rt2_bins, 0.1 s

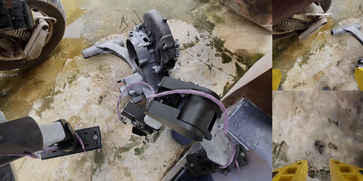R 116 20 36, 9 19 -98, 97 -22 4, 28. L 254 379 486, 45 16 -88, 31 -95 -1, 94. Camera -35 12 899, 33 5 -94, 11 -99 -1

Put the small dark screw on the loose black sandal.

0 129 129 124 128 127 128 182 128 128 128 128 128 128 0
